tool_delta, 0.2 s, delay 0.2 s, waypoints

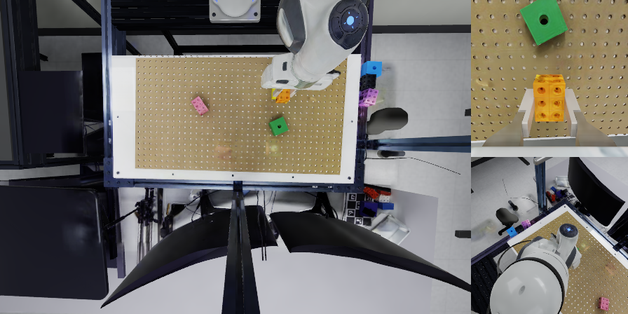R 173 603 205, -2 100 0, -100 -2 3, 40. Camera 694, -1 100 -6, 100 1 0

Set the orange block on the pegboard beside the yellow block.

R469620538503500503495
